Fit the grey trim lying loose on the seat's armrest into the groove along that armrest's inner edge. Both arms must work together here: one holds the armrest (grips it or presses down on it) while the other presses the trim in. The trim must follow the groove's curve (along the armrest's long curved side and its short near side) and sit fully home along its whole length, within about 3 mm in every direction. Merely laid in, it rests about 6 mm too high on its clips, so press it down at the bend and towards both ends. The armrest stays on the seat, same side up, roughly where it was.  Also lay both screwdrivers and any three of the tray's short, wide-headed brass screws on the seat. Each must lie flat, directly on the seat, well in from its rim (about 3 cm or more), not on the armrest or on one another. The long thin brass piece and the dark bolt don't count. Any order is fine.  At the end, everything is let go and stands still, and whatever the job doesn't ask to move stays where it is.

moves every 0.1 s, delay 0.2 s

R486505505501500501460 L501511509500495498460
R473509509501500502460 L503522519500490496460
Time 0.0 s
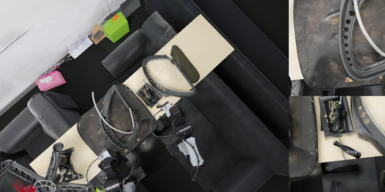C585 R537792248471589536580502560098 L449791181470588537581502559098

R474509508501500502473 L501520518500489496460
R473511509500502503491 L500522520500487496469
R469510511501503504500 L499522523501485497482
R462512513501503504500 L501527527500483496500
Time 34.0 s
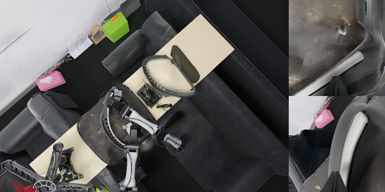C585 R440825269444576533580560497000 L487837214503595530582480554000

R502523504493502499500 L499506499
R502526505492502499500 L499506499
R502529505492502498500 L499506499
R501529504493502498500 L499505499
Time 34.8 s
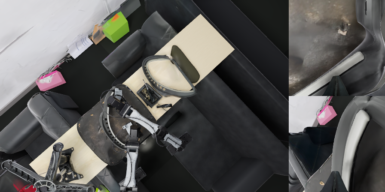C585 R439824269442576529578562494000 L487837214503595530582480554000

R501530504495502496500 L499505499
R501526503496502497500 L499506499
R502516502497501498500 L499505499
R502509501 L499505499
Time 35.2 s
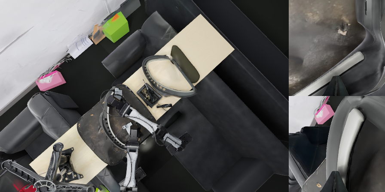C585 R439828269443577528579561492000 L487837214503595530582480554000

R502509501 L499505499
R501509501 L499505499
R501508500 L499505499
R501505500 L499505499
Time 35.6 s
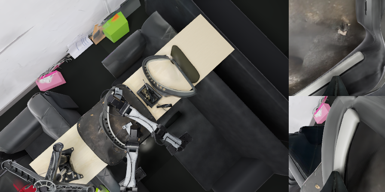C585 R439830269443578527579561491000 L487837214503595530582480554000

R501505499 L499505499
R501505499 L500505499
R501505499 L500505499
R501504499 L499505499
R501504499 L499505498
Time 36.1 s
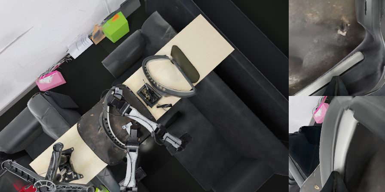C585 R439830269443578526579561491000 L487837214503595530582480554000

R501504499 L499505498
R501504499 L499505498
R501504499 L499505498
R501504499 L499505498
R502491499501500501500 L499494498501500500500
R502479498503500502500 L499483498505500500500
R503469498504500504500 L499475498507500500500
R504459497505500505500 L499466497510500500500
R511449496507497506500 L493456490513501501500
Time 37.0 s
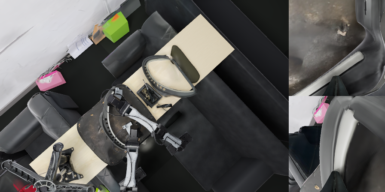C585 R439830269443578526579561491000 L488837215503595530582480554000

R518439495509494507500 L488447482516503501500
R524440495512490506500 L481450474515505504500
R526442498514487506500 L475457469514507506500
R527447497514484505500 L473465467511509507500
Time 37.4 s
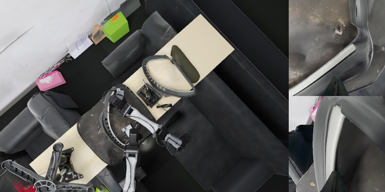C585 R444829268445579526580559492000 L486829212504592538582476551000

R526454496514482504540 L473469465510510508500
R524458495514481503540 L474470464510511509500
R523460494514480503533 L476471463509511509500
R522460494514480503511 L476471463509512509500
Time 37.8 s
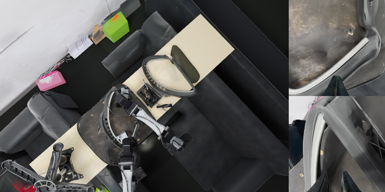C585 R454827268444580524583556505028 L477820203500589546586476545000

R524462495514480502505 L476472464509512509500
R525466497514481502500 L478474464509513509500
R525468496514481501500 L479475464509514510500
R525469494514480501500 L480475464508515510500
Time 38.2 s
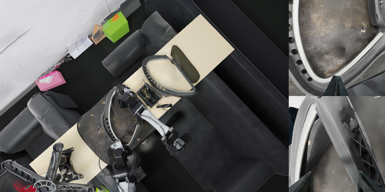C585 R463827267444581519583552522049 L467814192497586552590480538000

R523468494514480501500 L481476464508515511500
R523467494514480502500 L482475466509516511500
R523468495514480502500 L483473467509516511500
R524469495514480502500 L485472468509517511500
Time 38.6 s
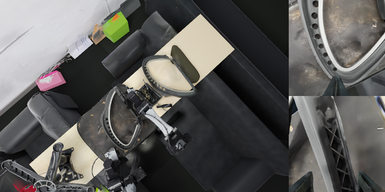C585 R472830267447583515581545538049 L457809181495583555594485532000

R523471495514480501500 L484468471511518512500
R523472495514480501500 L483464474513519514500
R522473495514480501500 L483464476513520515500
R524474496515479501500 L482467478512520514500
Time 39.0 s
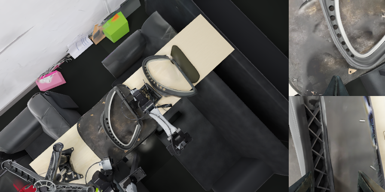C585 R482833266450586511576537553049 L448806168496582557596487526000

R525474496515479501500 L479470479512520513500
R522474497514480501500 L481472484512519513500
R525476497515478500500 L490475494511516514500
R529480497516476499500 L500478501509513514500
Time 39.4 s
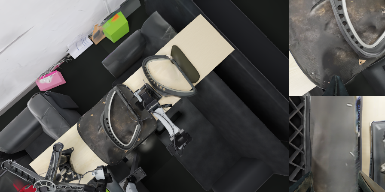C585 R491835265453588509569530565049 L440802159499579561598487517000

R534483498517474498500 L500481503507508512500
R534483499518473498500 L500483502506505509500
R534485499518472497500 L501484502505503508500
R535486499519472496500 L500484502505502507500
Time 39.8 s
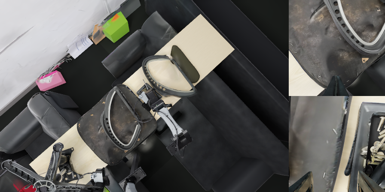C585 R502839263458591506557522579049 L437800157503576565599492505000

R522482501516479498500 L501488501503501506500
R523484503516479497500 L503492501502501504500
R527487503516478496500 L503495500502500503500
R522485503514483498500 L503496500
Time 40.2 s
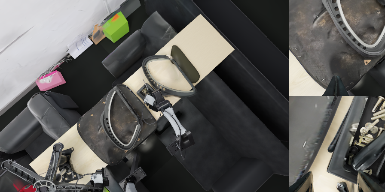C585 R515843262464593504537510592049 L437797158501574568600496503000

R524486504514481497500 L502498500
R526488504515479496500
R521486505514483497500
R522488506513482496500
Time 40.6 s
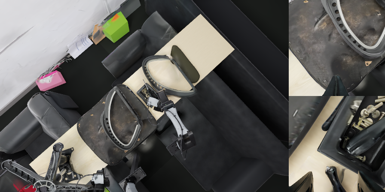C585 R523846261468595504524504597049 L437795158499572569600499502000

R521489507513482497500
R523490507513482496500
R513485508512486499500
R508485509511488500500
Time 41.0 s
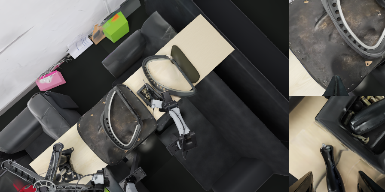C585 R534851259475597502507499600049 L437795158499572569600499502000

R506486510510490500500
R507488509509491500500
R505488509509492500500
R504488509508493501500
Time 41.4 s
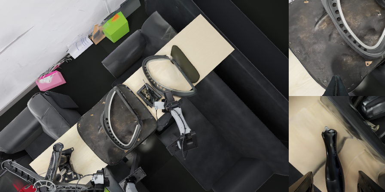C585 R539853259478597502497498600049 L437795158499572569600499502000

R503488510508494501500
R503488510508495501500
R502489509507495501500
R502489509506495501500
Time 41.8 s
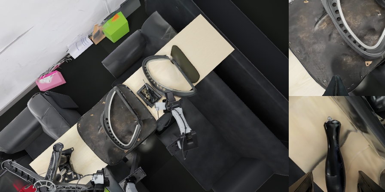C585 R541855258479598501492497600049 L437795158499572569600499503000

R500487511507496501500
R498487511507497501500
R497487510506498502500
R497487510506498502500
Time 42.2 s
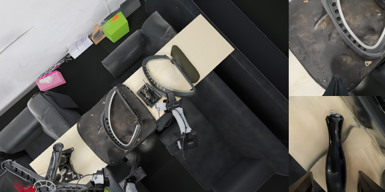C585 R543856258480598501489496599049 L437796158499572569600499503000

R496486510506498502500
R496486510506498502500
R496487509506499502500
R497487509505499502500
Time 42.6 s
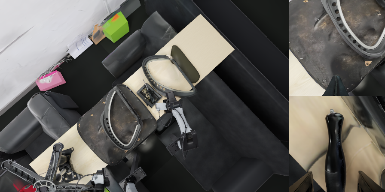C585 R543856258481598501488496599049 L437796158499572569600499503000

R497487508505499502500
R497489507504499502500
R498493505
R498496503
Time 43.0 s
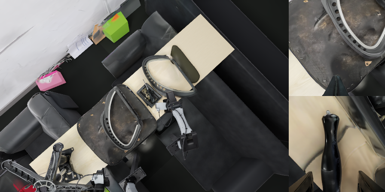C585 R542855259480598504487493599049 L437796158499572569600499503000

R499499501
hold
hold
hold
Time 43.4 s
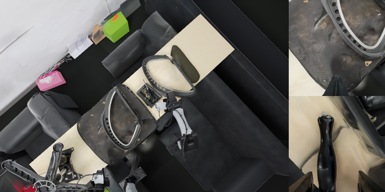C585 R542853261479598506486491599049 L437796158499572569600499503000

hold
R501508497496501499500
R502514495494502498500
R502519494492502498500
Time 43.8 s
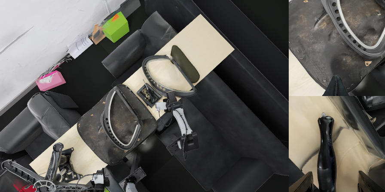C585 R542853261479597506487491599049 L437796158499572569600499503000

R503519493492502498500
R503519493492502497500
R503518493492502498500
R503519493492502497500
R503519493492502497500
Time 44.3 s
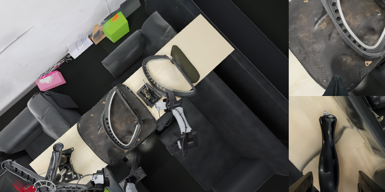C585 R542856260479598503487495599049 L437796158499572569600499503000

R502518494493503497500
R502518494493503497500
R503516493493503498500
R503513494494502498500
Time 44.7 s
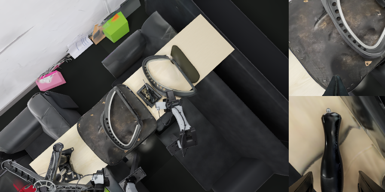C585 R543859259481598499487499599049 L437796158499572569600499503000

R502511495495502498500
R502510495495502498500
R502510495495502498500
R501510495495502498500
R502508495496502498500
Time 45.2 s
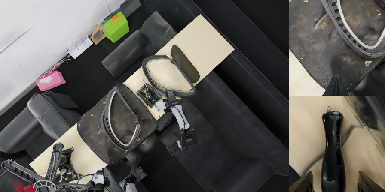C585 R543860259481598497488501599049 L437796158499572569600499503000

R501504497
R501502498
R501502498
hold
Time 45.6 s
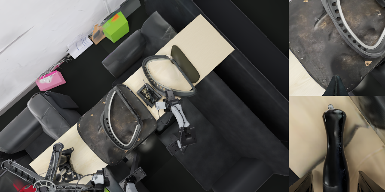C585 R543862258482598494489504599049 L437796158499572569600499503000

hold
R501501499500499499460
R501501499500500500460
R501501499500500500472
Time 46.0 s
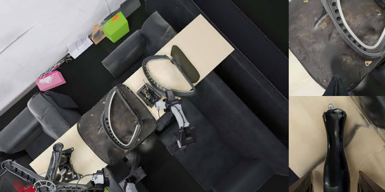C585 R543862258482598494490504599039 L437796158499572569600499503000

R500501499500500500472
R500501499500499500472
hold
hold
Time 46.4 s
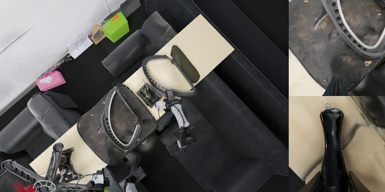C585 R543862258482598494490504599029 L437796158499572569600499503000

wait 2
R499488503505500501490
R498476507509500502490
R492458506514502504490
R485442506518504507490
R471439496513509508490
R459444485505513508490
R455455482500515508490
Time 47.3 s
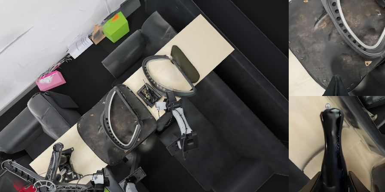C585 R541851260479598507492491599029 L437796158499572569600499503000

R456459488501517509490
R460461489501518509490
R472469494501515508490
R471470493501515508490
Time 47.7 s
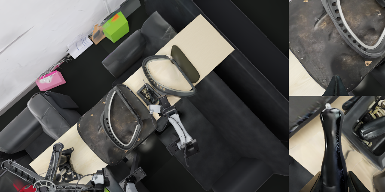C585 R528841253476597508502492600029 L437796158499572569600499503000

R467469490500515508490
R460465486499515509490
R471469492501513508490
R471471491500514508490
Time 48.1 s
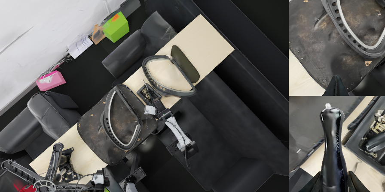C585 R521838250474596508513495599029 L437796158499572569600499503000

R468471488499515508490
R460468485498516509490
R471473490498513508490
R471477490497514507490
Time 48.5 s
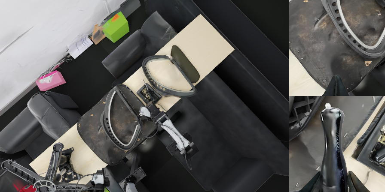C585 R511833245471595509523498597029 L437796158499572569600499503000

R467479487496515506490
R459478483495516507490
R470483489496513505490
R471485490496515505490
